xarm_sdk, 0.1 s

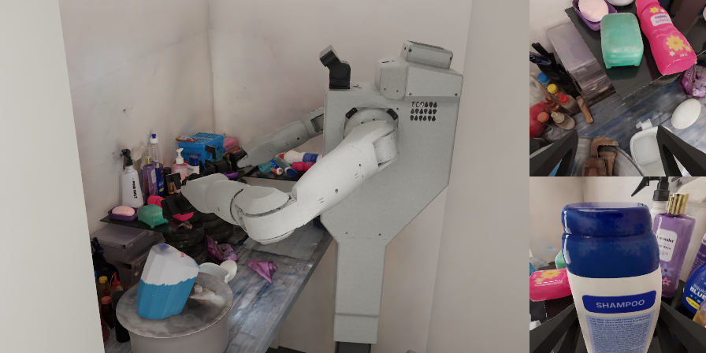R 643 -285 385, 74 67 -10, 67 -74 -1, 63. L 617 89 392, 51 -55 -66, -73 -69 0, 71. Base. Camera 156 1581 1077, 10 -93 -34, -99 -11 0
right.set_servo_cartesian([642.8, -285.5, 384.9, -173.0, -84.3, 35.1])
right.set_gripper_position(594)
left.set_servo_cartesian([617.2, 89.1, 392.1, 179.9, -48.7, -46.6])
left.set_gripper_position(670)
base.move(0.0, 0.0, 0.0)

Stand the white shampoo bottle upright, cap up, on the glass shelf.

right.set_servo_cartesian([643.4, -285.8, 382.8, -175.5, -84.5, 37.6])
right.set_gripper_position(798)
left.set_servo_cartesian([617.5, 89.2, 392.3, 179.9, -48.7, -46.6])
left.set_gripper_position(679)
